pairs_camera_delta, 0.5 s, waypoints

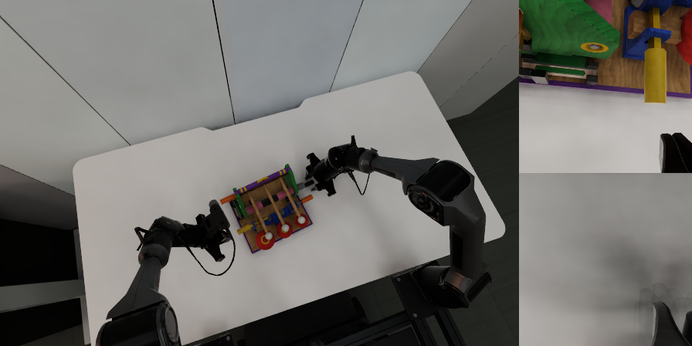R 175 32 926, -23 41 88, 42 86 -29, 36. L -95 188 812, 56 22 80, 49 69 -53, 0. Camera 916, 0 -31 -95

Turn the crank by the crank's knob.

R: position x=-4 y=-1 z=-1 rotation rx=+0.2 ry=-0.4 rz=+0.1 grip=-36
